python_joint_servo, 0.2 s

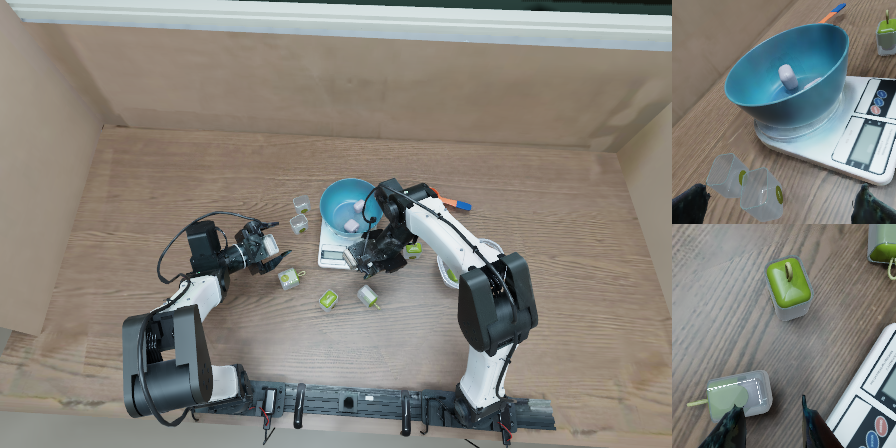R joints 27 114 88 -71 -33 -100, 276 -17 122, -34 43 -84, 82 57 -4, 24. L joints 15 87 31 16 61 60, 340 187 143, 58 -75 -31, -80 -46 -39, 65. Camera -18 32 928, 46 3 -89, 5 -100 0
right.servo_j([0.474, 1.989, 1.543, -1.239, -0.571, -1.745])
right.gripper.move(0.024)
left.servo_j([0.257, 1.518, 0.544, 0.276, 1.063, 1.040])
left.gripper.move(0.065)

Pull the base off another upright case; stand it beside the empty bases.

right.servo_j([0.564, 2.117, 1.725, -1.336, -0.584, -1.885])
right.gripper.move(0.025)
left.servo_j([0.364, 1.632, 0.516, 0.320, 1.278, 1.229])
left.gripper.move(0.070)
